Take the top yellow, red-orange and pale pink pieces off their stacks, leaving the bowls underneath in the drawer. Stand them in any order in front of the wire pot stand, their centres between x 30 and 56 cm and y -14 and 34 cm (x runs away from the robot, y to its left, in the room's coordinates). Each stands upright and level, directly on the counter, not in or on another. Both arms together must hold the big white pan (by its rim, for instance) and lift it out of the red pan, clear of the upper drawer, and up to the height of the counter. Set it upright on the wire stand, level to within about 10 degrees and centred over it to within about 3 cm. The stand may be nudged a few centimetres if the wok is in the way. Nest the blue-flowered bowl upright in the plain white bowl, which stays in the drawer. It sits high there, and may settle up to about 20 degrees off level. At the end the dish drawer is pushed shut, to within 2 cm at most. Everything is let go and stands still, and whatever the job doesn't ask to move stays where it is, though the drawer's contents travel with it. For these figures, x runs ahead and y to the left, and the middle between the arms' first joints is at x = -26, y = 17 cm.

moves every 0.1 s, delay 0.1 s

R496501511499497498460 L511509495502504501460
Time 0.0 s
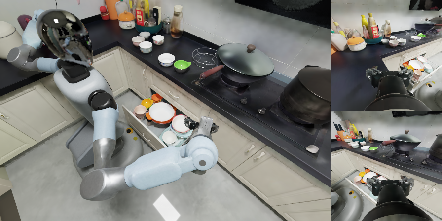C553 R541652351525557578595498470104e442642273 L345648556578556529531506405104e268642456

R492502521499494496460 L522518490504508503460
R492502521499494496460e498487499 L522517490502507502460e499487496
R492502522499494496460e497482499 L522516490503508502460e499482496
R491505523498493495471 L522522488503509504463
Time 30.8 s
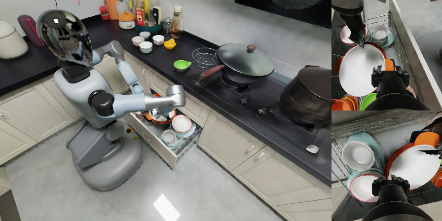C553 R510788438521594527447488584020e512639373 L463783438530591473415512448056e400650509

L502500501500500500460
L501501502501499500460
L501501502501499500460
L501501503501500499460
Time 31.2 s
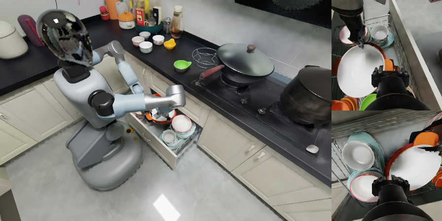C553 R510788438521594527447488584020e512639373 L463782438530591473416512448051e401649508

L502487503497500504490
L502473504493500509490
L505464504491500512460
L507463504491500511460
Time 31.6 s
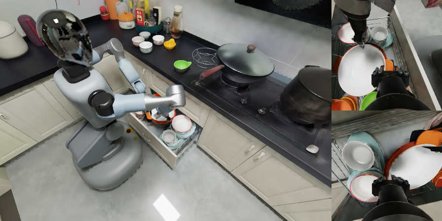C553 R510788438521594527447488584020e512639373 L463774439519592465415498448044e401644509

L506477503495500506460e498491502
L505491501498500501460e496500502
L502498498
L500498497
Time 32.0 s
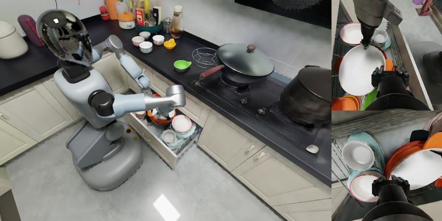C553 R510788438521594527447488584020e512639373 L465769440514591462415492448043e401641509

L499498497
L499498497
L499498497
L499498497
L499499497
L499499497
L499499498
L499499498
L500499498
R500500500500500500480 L500499498
R500500500500500500480 L499499498
R500500500500500500489 L499500498
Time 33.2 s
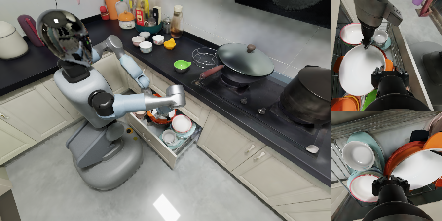C553 R510789437521594526447488584008e512639373 L465768439514591461415491448043e400641509

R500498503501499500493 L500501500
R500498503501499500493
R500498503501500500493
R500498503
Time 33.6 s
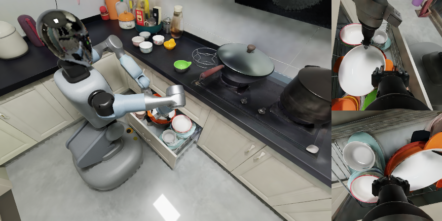C553 R510789437521594526447488584008e512638372 L465768439514591461415491448043e400640509

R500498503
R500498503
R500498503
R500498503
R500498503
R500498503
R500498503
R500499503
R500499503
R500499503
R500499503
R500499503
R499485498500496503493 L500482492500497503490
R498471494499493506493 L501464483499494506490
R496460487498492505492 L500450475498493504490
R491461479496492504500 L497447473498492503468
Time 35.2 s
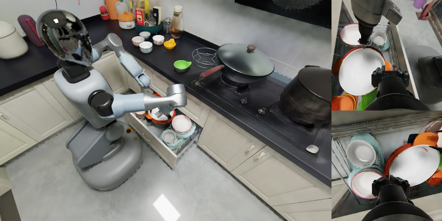C553 R509777438513595529441484579000e512630366 L464757434511591461420485442012e400636510

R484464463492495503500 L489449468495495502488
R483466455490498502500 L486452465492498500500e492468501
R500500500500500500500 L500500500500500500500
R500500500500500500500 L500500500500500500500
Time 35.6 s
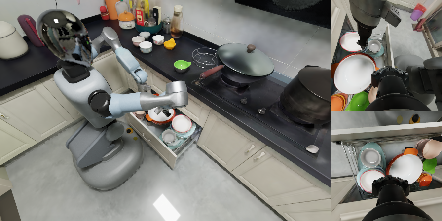C553 R505765434509596528437484576000e511619358 L461743424511589456422480440000e397628510

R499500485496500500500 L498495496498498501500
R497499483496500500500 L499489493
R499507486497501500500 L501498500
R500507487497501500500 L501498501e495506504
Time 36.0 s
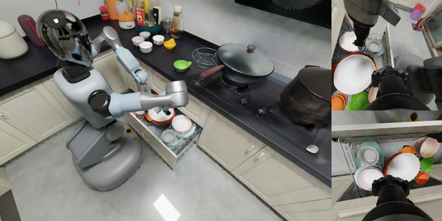C553 R504763433509596527436485576000e511619358 L460743423510589455424478439000e398627510

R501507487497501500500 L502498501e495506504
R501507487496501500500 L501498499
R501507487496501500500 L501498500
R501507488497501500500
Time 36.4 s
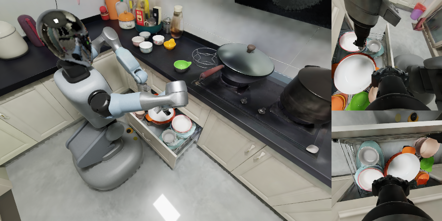C553 R504763433509596526437485576000e511619358 L460743423511589455424478439000e397629511

R501507488
R501507488
R500507488497501501500
R500507488497501501500
R501505491
R501504492
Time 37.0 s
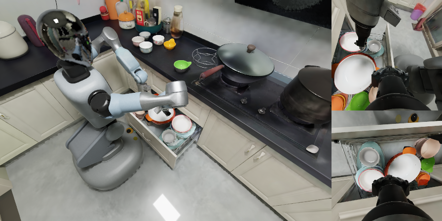C553 R504764432509596526437485576000e511619358 L460742423511589455424478439000e397629511

R501504492
R501503495
R501503495
R500503495
R502509497499500499520 L501514506503499497540
R504516499500500498520 L502528513507499494540
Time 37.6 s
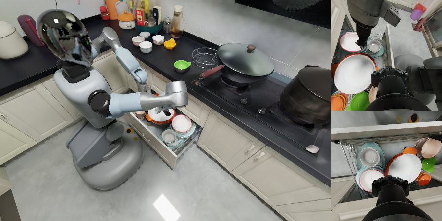C553 R505765431509596525437486577003e511620358 L462743425514589457424482438007e397629510

R503515499500500498517 L496528510505500496540e507499496
R503516499499500499505 L496527509505500496539e509498495
R504518501500500498500 L500531515508500493527
R505519502 L497533514508500494515
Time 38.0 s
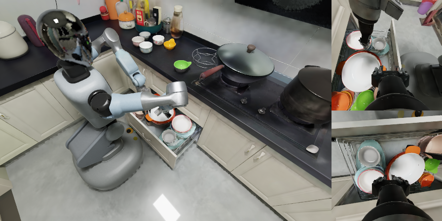C553 R506771433512596526437487576020e512623361 L463755431523591466423496436063e399631510

R502515499 L494524507505500497500
R503512500500500498500 L497520505504501497500
R503512501 L499519505504501496500
R501512499 L497519505503500497500
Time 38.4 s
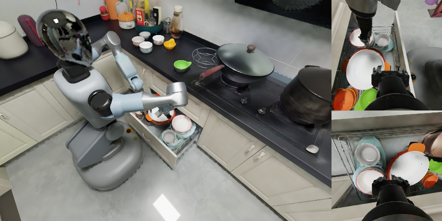C553 R507776433513595527436487576020e512627364 L462764434529592473423505436066e400635510

R503509500500500499500 L498515505503500498500
R503508499 L498513505e504505498
R501507499 L500511504502500499500
R501506499 L500509504
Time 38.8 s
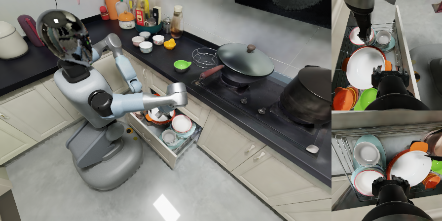C553 R508778434514595528436487576020e513629366 L462768436531592476423509436066e400638509

R501505499500501499500 L499508502501500499500
R501505498 L500507503502500498500
R500505497 L499507502
R500504498 L498507501
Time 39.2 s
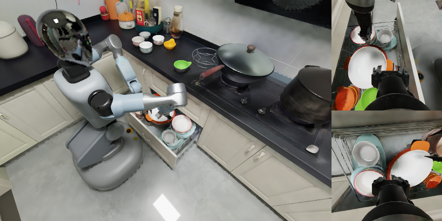C553 R508780434515595528437487577020e513630366 L463771437533592478424512436066e401639509

R501504499 L498506501501500500500
R500503498 L499505501
R500502498 L498503499
R500502498 L498502499
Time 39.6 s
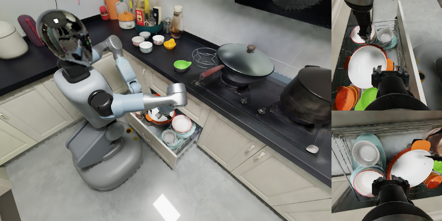C553 R509780435515595528437487577020e513631367 L463772437534592478424513436066e401640509

R499502497 L498502500
R499502497 L498502499
R499502497 L498502499
R499502497
R499502497
R500502498
R500501498
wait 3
R502507503500500499500 L502508499499501500500
R503512508 L503514497
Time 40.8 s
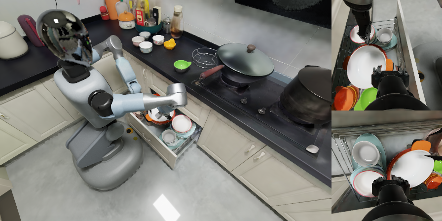C553 R509781435515595528437488577020e513632368 L462773436533592478423512437066e402642508

R503513510501499499500 L504516499500501501500
R503510508 L504513498
R503508506 L504510499e500511499
R502507506 L502508499499501500500e498510500
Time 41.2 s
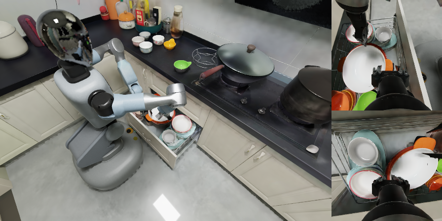C553 R510785438516594529436488576020e512635371 L463779435532592478423512438066e404645507

R501506505 L503506500
R501504504501500500500 L505504501
R501504504 L503504500
R502504504 L502505499
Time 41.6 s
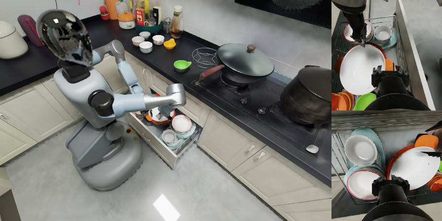C553 R510787439516594529436488576020e512637373 L463781435532592476422511438066e404648507

R502504505 L503505500500500501500
R501503503 L502503500
R501501502 L502501500
hold
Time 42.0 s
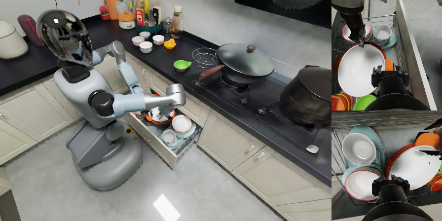C553 R510789440516594529436487576020e512638374 L464782435531592476422510438066e404649506

hold
L502499501
L502499501
hold
hold
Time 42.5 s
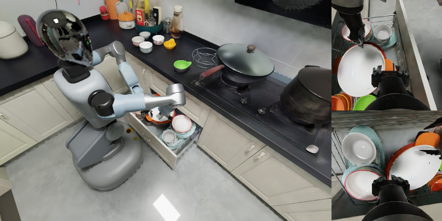C553 R511788440516594529436487576020e512638374 L464782435531592476422510438066e404649506

hold
L501499500499500499460
L501500500500500500460
L500500501500500500460
L501501503501500500460
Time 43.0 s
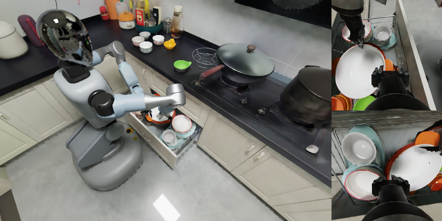C553 R511788440516594529436487576020e512638374 L465782434531592476422510438045e404649506

L498501502500500500460
L498501502500500500460
L498501501500500500460
L498501501
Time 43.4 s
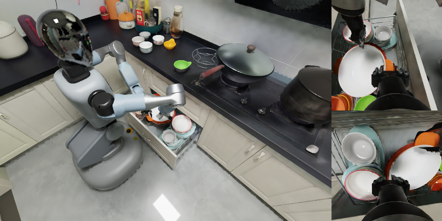C553 R511788440516594529436487576020e512638374 L465782435531592476422510438045e404648506

L498501501
L498501501
L498501501
L498501501
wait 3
L499497501499500502490
L499492501498500503490
L501482501494500506490
L504474500492500507490
L507468501491500508490
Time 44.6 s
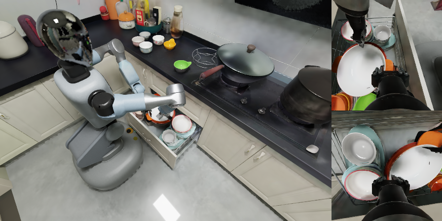C553 R511788440516594529436487576020e512638374 L463776436523592470422500438044e403644507

L508465501490500508490e494485505
L508477500494500504490e495493504
L507490498
L505496496
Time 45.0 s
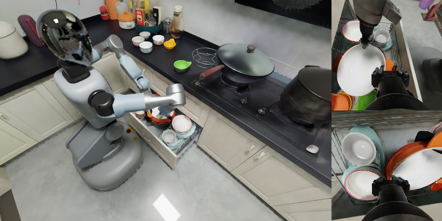C553 R511788440516594529436487576020e512638374 L464769437516591463422489438044e402640509

L505496496
L505496496
L505496496
L504496496
L503497497
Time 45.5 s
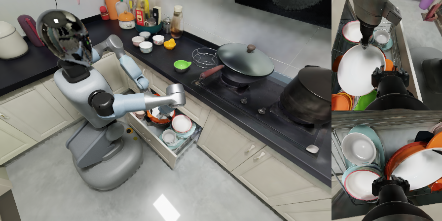C553 R511788440516594529436487576020e512638374 L465768436516591463422489439044e402640508

L502498499
L501499499
L501499499
L501499499
L501499499
L501499499
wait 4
R500500500501500500480
R500500499501500500480
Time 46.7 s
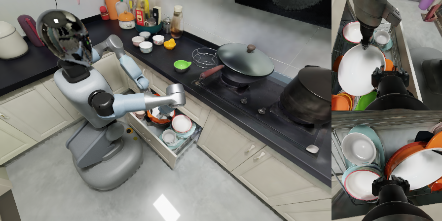C553 R511788440516594530436487576012e512638374 L465768436517591462422489439044e402640508

R499500499500500500489
R498500501500500500492
R498500501500500500492
R498500501500500501492
R498500501
R498500501
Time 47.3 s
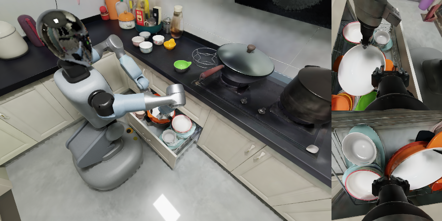C553 R511789440516594529436487576009e512638373 L465768436517591462422489439043e402640508

R498500501
R498500501
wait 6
R498496499 L500495498499500501490
R497492497 L499490497
R497488495500500502492 L499485495499500502490
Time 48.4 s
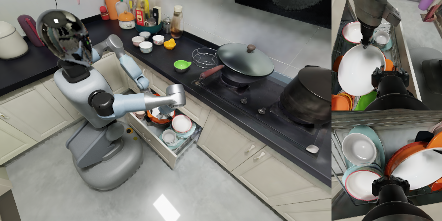C553 R510788439515594529436487576009e512637372 L464766436515591461422487439043e402638508

R498485495 L500483495
R500483497500500501492 L502482497500501501490
R499484497499500501492 L501482497
R500485498500500501492 L502485498500500501490
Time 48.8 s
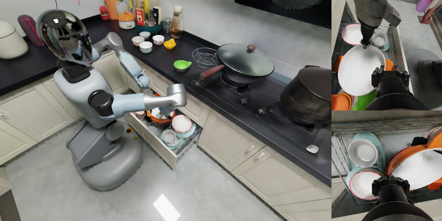C553 R509783436512595528437486576009e513633369 L464760433512591460422484440043e402635508

R500487498 L502487498
R500492500 L502493500
R500495502 L502497501e503493497
R501497503 L502499502e504495497
